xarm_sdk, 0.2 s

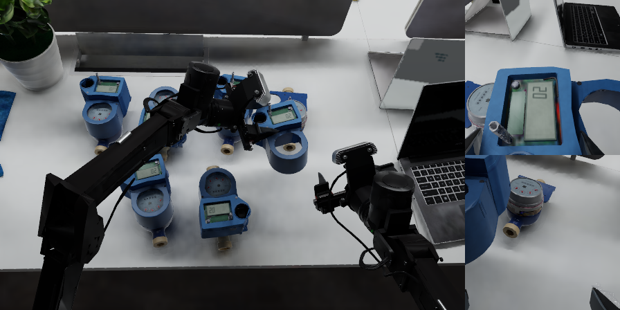R 374 -240 171, 83 19 -52, 30 -95 13, 87. L 486 -91 186, 23 -89 -40, -96 -27 3, 69. Camera -1 0 871, 50 -2 -87, 3 -100 4
right.set_servo_cartesian([373.5, -240.0, 171.1, 166.3, -57.8, 29.0])
right.set_gripper_position(844)
left.set_servo_cartesian([486.2, -90.7, 186.3, 175.7, -66.5, -70.5])
left.set_gripper_position(668)

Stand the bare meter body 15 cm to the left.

right.set_servo_cartesian([374.7, -237.4, 174.9, 166.3, -57.6, 29.1])
right.set_gripper_position(850)
left.set_servo_cartesian([499.0, -114.3, 174.1, 175.2, -66.4, -68.7])
left.set_gripper_position(464)
